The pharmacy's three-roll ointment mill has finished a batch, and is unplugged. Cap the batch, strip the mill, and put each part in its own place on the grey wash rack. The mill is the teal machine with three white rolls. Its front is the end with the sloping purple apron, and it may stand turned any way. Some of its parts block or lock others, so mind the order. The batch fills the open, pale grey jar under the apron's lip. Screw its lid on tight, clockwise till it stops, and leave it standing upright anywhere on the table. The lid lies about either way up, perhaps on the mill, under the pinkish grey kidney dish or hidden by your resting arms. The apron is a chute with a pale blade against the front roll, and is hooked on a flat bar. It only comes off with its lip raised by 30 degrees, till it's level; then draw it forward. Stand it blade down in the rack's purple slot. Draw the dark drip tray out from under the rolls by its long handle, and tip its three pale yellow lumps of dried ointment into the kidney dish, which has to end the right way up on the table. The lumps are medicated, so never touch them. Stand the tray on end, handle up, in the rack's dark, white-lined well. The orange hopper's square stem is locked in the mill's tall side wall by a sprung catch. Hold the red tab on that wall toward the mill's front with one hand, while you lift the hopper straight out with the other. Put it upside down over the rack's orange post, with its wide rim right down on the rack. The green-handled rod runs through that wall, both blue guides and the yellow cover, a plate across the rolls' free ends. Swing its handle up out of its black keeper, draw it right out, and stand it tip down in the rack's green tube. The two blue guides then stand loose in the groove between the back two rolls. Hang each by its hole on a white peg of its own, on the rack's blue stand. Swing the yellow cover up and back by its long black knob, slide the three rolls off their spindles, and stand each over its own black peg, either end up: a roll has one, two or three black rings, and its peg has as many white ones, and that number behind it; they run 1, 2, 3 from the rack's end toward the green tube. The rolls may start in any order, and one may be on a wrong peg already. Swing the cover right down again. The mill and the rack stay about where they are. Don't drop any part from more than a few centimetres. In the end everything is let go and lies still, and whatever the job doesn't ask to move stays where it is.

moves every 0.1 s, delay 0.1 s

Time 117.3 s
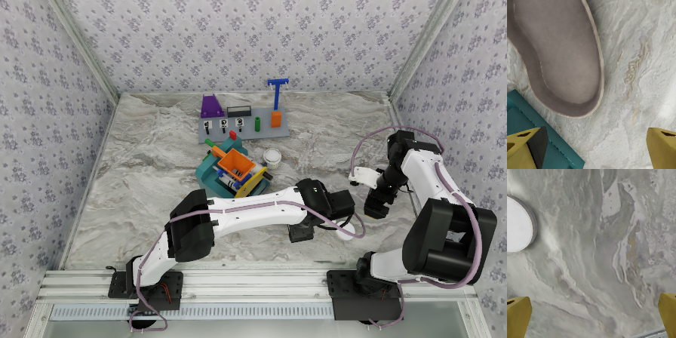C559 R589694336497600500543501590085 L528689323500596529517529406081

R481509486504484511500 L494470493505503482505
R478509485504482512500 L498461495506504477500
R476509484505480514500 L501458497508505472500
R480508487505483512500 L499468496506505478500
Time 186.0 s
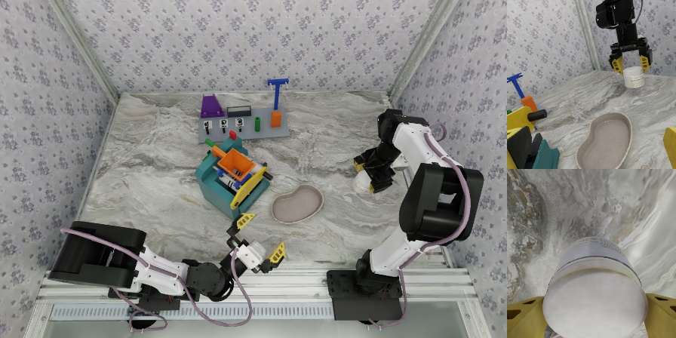C559 R587693354497600499533500406061 L509668308570496571570524432089

R510524505499497496490
R509525502498498496490
R509525501497498496490
R509521501497498497490
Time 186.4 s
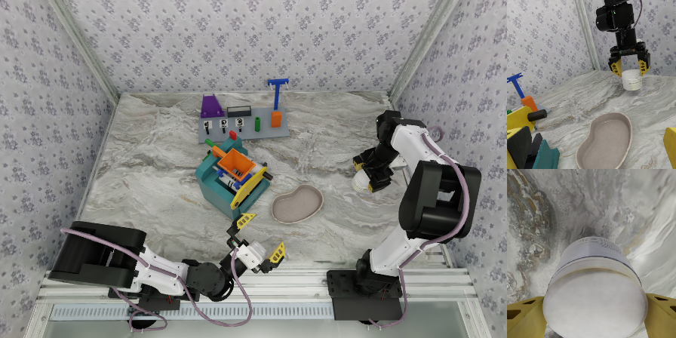C559 R587697356497600501534502406061 L509668308570496571570524432089

R508520501497498497490
R508521500498498497490
R508523499497498497490
R508522498497498497490
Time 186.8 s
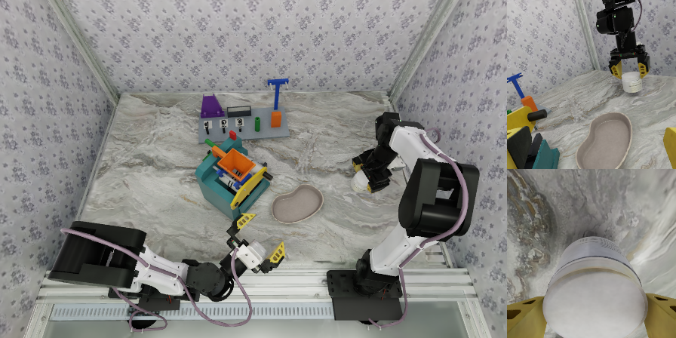C559 R588699357497600501534502406061 L509668308570496571570524432089

R508518499497498497490
R508515499497498497490
R508514499497498497490
R507514498497498497490
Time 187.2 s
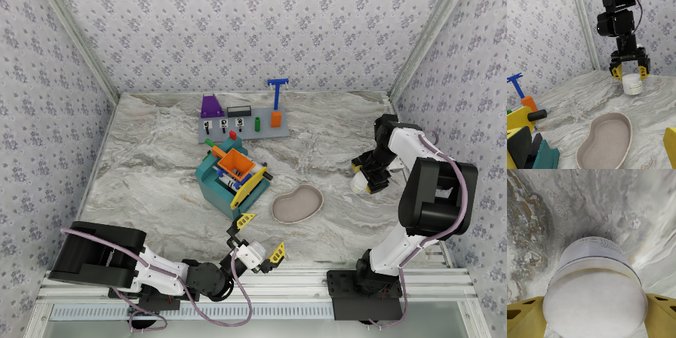C559 R588700357497600501534502406061 L509668308570496571570524432089

R507514498497498497490
R507512498497498497490
R505507498498499498490
R503503500
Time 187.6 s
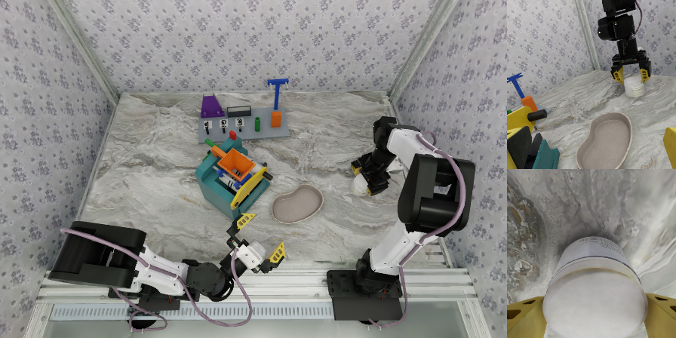C559 R589704356499600499536499407061 L509668308570496571570524432089

hold
hold
hold
hold
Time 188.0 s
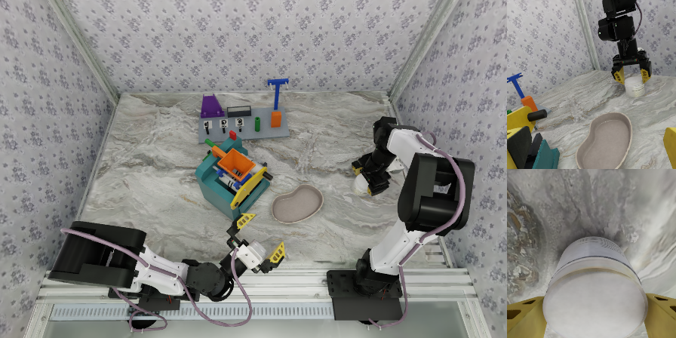C559 R590704357500600499536499407061 L509668308570496571570524432089

R499500499500500500525
R499500499500500500525
R500500499500500500521
hold
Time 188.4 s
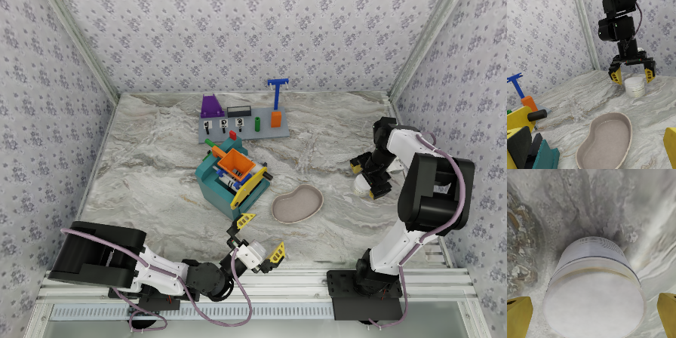C559 R590704356500600499536499407084 L509668308570496571570524432089

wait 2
R500484500
R500469500
R500454500
R500443501
R494449499500499501460
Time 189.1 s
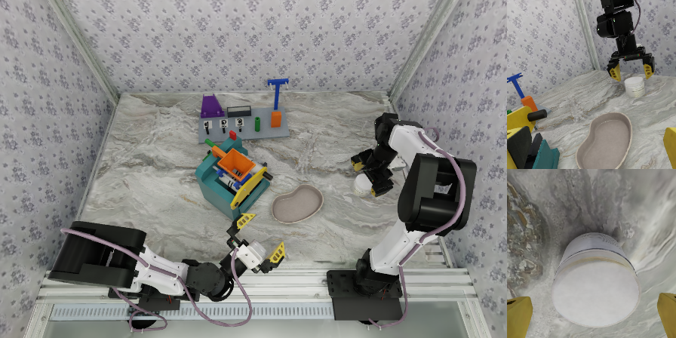C559 R590699358500600498536498407084 L509668308570496571570524432089

R487460496498498502460
R473477498496495503468
R460486502495492503487
R465491503496494503493
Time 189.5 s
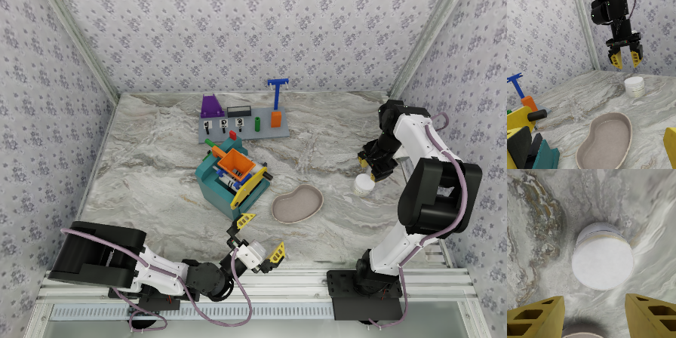C559 R586689359500600499541499409034 L509668308570496571570524432089

R463496506496495503500
R462499506496496504500
R455498510497495504500
R449497512498493504500
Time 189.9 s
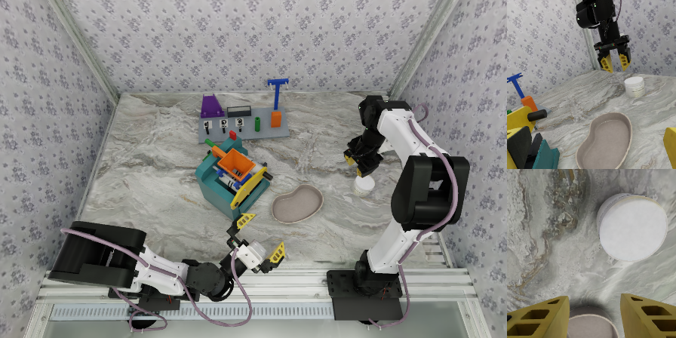C559 R577689362500600497547497412033 L509668308570496571570524432089

R449497512498494504500
R450497511498495504500
R464497506497498504500
R464497505497498503500
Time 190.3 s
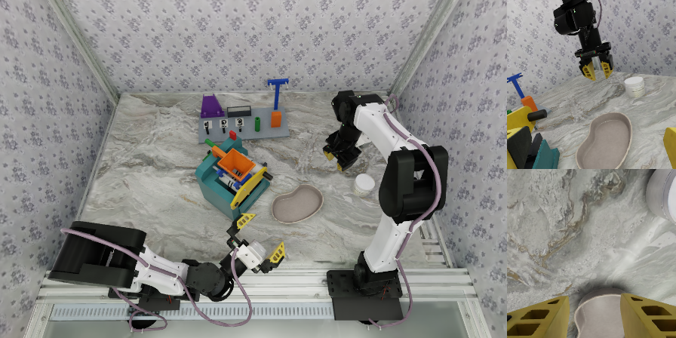C559 R561689368499600498557499418033 L509668308570496571570524432089

R462497506496498503500
R454498509497496503500
R462499504497497503500
R463499502496497503500
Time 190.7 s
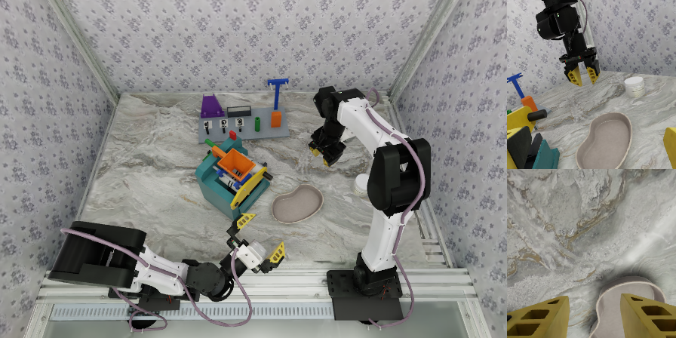C559 R552690372498600498561499421033 L509668308570496571570524432089

R462499503495497503500
R454499508496496503500
R462500501496497503500
R463501498495497503500
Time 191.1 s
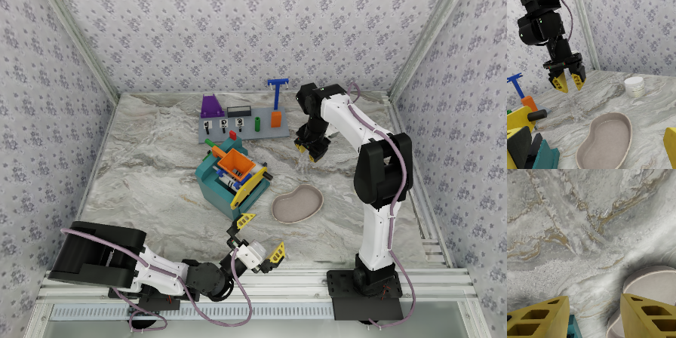C559 R539691376497600498567500426033 L509668308570496571570524432089

R462500498494497503500
R454501503495495503500
R463502497495496503500
R463503492494496502500
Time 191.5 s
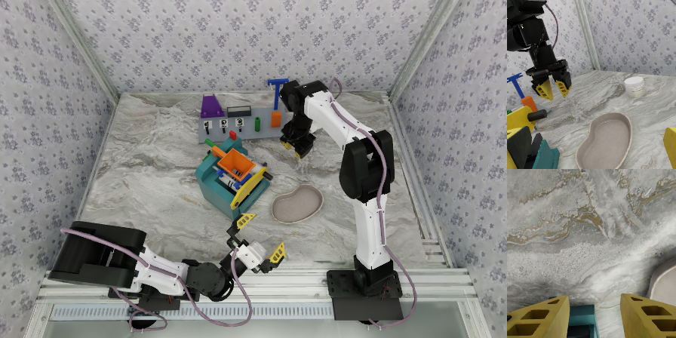C559 R530691379496600498570501429033 L509668308570496571570524432089

R463502491493496502500
R460502495495496503500
R467504491494497502500
R473507487493498502500
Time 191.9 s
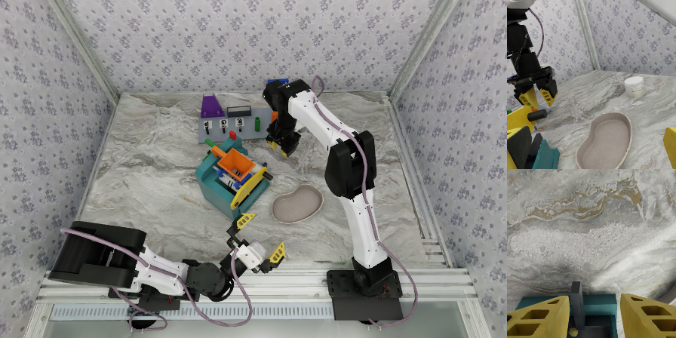C559 R518693381494600497575502434033 L509668308570496571570524432089

R478507489493498503500
R479508490493498503500
R479508489493498503500
R482505489494498503500
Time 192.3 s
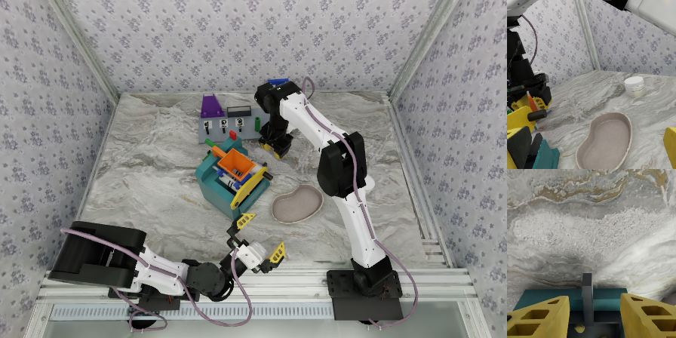C559 R514695381493600494577502436033 L509668308570496571570524432089

R487506489494499503500
R491506490494500503500
R492509491494500503500
R493512492493501503500
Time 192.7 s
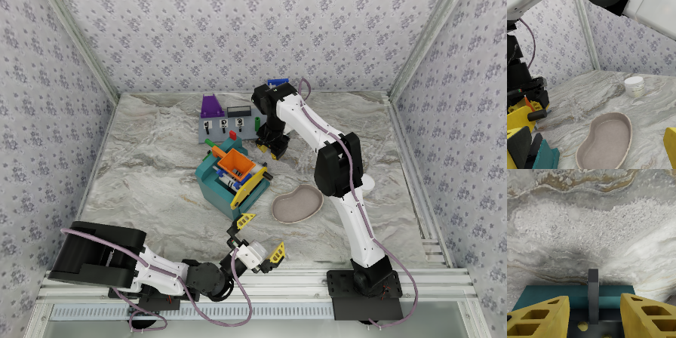C559 R513696380492599493577502436033 L509668308570496571570524432089

R494515493493501503500
R494515493493501502500
R494512493494500502500
R494509494495500502500
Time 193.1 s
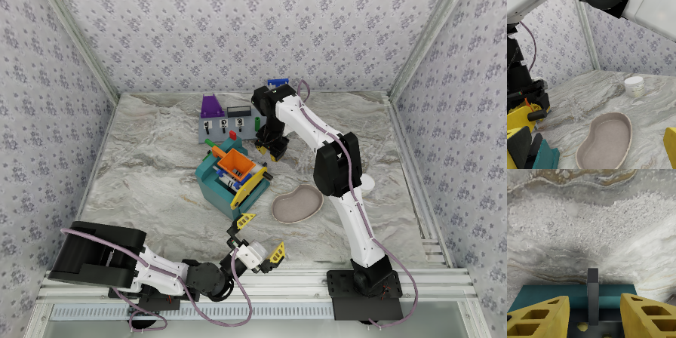C559 R512698379491599490577501436033 L509668308570496571570524432089

R494506495496500502500
R494506495496500502500
R494506495496500502500
R495505496497500502500
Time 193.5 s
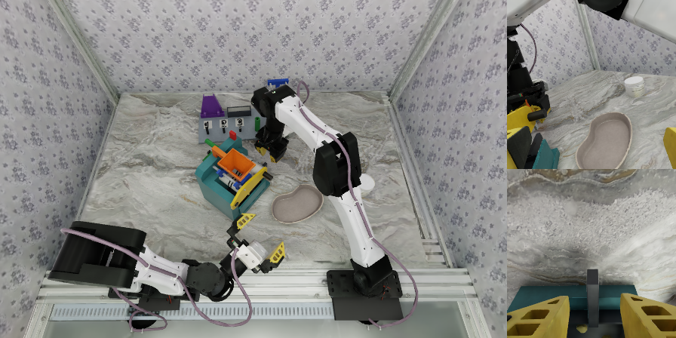C559 R512699379490599489577500436033 L509668308570496571570524432089

R496501497
R498498498
R499498499
R500498500
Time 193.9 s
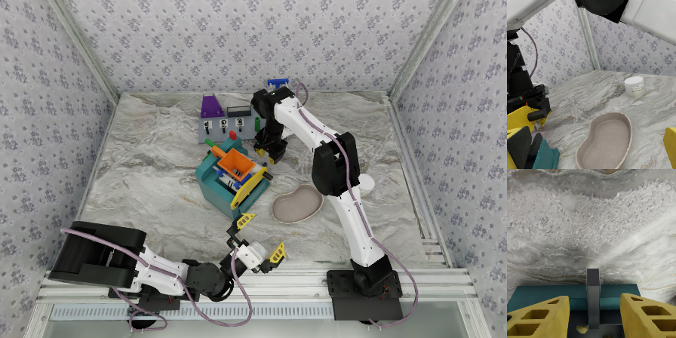C559 R511700378489598486577500436033 L509668308570496571570524432090

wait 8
R499502499499500500500
R498506498499500501500
R497509497498500502500
R497513497497500502500
R496514497497500503500
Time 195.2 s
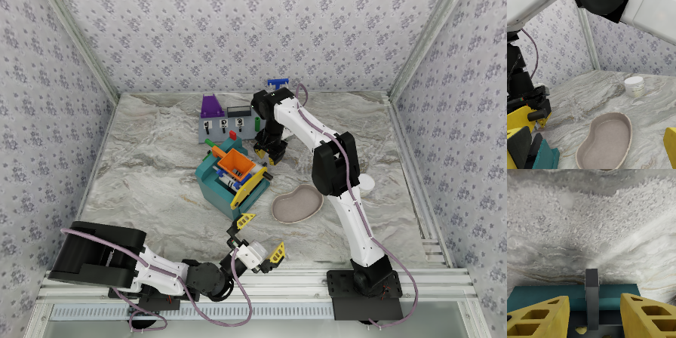C559 R511701377488598485577499436033 L509668308570496571570524432090

R496515498498500503500
R497514498498500503500
R496512499498499503500
R495511501499499503500
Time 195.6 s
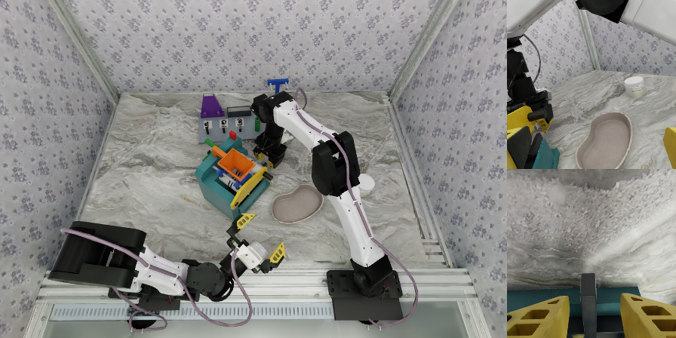C559 R510704376487598482577499436033 L509668308570496571570524432090

R496511500499499503500
R497514499498499503500
R498516498497499502500
R498515499498499502500
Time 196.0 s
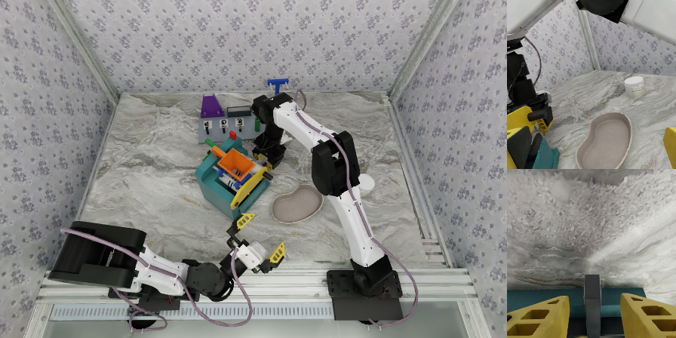C559 R509705376484597482577500436033 L509668308570496571570524432090

R498513500
R499513500
R500512500
R500512500
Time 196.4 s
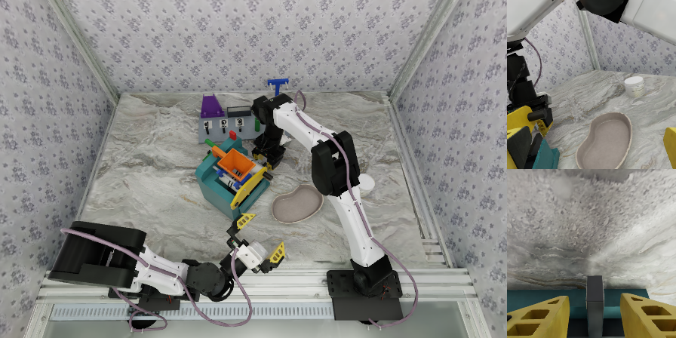C559 R508706376483597482577501436033 L509668308570496571570524432090

R500512499
R501512499
R501510499
R501507500
R501503501
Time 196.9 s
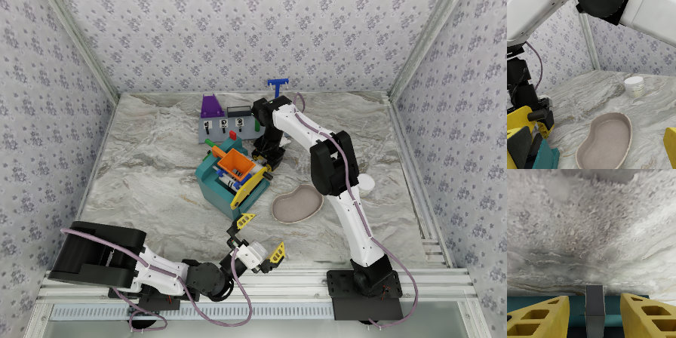C559 R508708375484597480577500437033 L509668308570496571570524432090

hold
hold
hold
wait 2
R500499499500500500468
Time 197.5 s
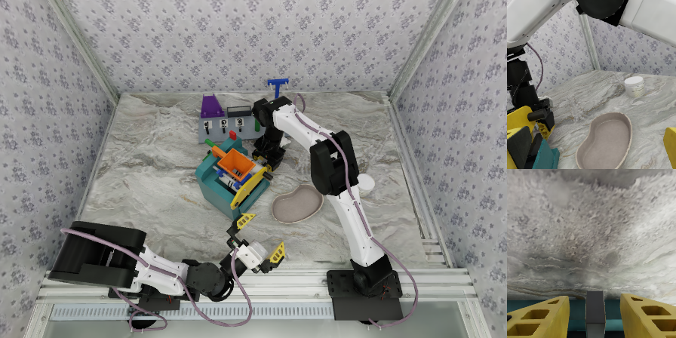C559 R509709376483597480577501437033 L509668308570496571570524432090

R500499499500500500468
R500499499500500500488
R500499499500500500491
R500499499500500500491
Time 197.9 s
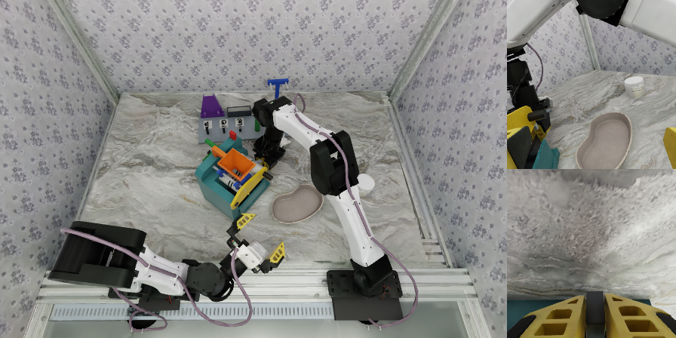C559 R509709376483597480577501437011 L509668308570496571570524432090

R500499499500500500491
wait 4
R506493506503500501491
R512487513506500501491
R517483520509500503491
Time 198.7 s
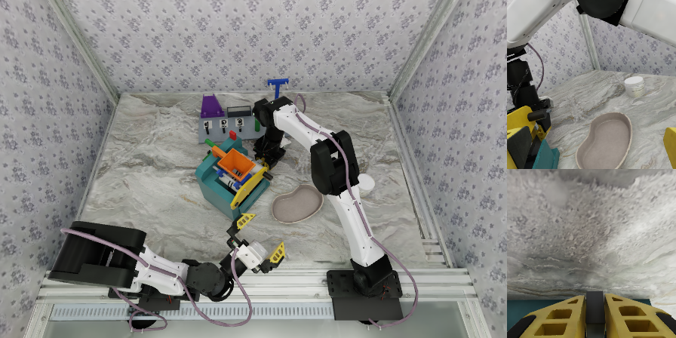C559 R509709376481596479577501436011 L509668308570496571570524432090

R521478528513499503491
R525474534517499504491
R527471537518498503491
R526469537518498503491
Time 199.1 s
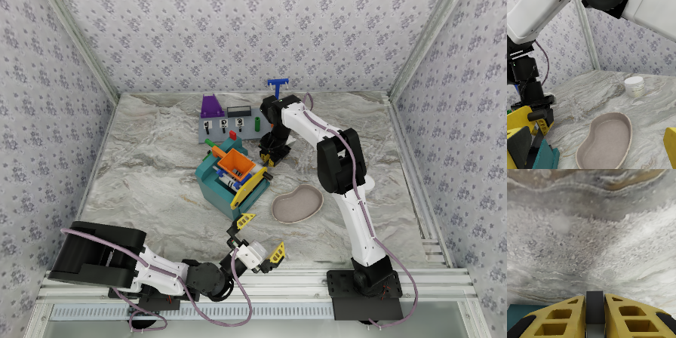C559 R514708381477596487575509435011 L509668308570496571570524432090

R525468535517497503491
R523468534517497503491
R523467534517496503491
R525468532516499503491
